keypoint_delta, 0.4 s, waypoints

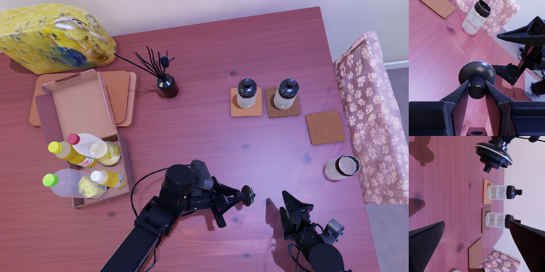R 122 731 4, -38 43 82, -4 -89 45, 87. L 0 704 22, 88 48 7, 36 -55 -75, 22. Camera 851, -12 96 25, 99 12 0

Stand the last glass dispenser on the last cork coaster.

R514504504572515508507517504 L504477490465553544470530503
